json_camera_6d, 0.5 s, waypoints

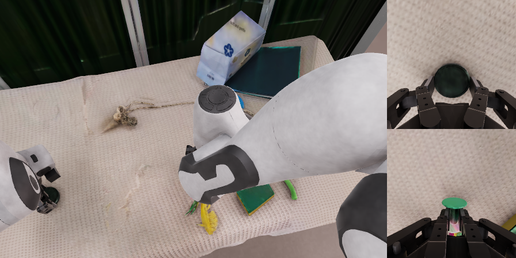R 44 95 854, 0 46 89, 99 13 -7, 13. L -399 183 842, 0 46 89, 62 69 -36, 54. Camera 851, 0 -46 -89
{"right": {"position": [0.044, 0.095, 0.854], "rotation": [0.153, -0.879, 0.452, 0.988, 0.134, -0.074], "gripper": 0.013}, "left": {"position": [-0.399, 0.183, 0.842], "rotation": [0.784, -0.552, 0.285, 0.621, 0.694, -0.363], "gripper": 0.054}}

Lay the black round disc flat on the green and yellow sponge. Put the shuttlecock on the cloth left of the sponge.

{"right": {"position": [0.042, 0.101, 0.869], "rotation": [0.152, -0.879, 0.452, 0.988, 0.133, -0.073], "gripper": 0.046}, "left": {"position": [-0.391, 0.166, 0.811], "rotation": [0.783, -0.550, 0.290, 0.622, 0.693, -0.366], "gripper": 0.014}}
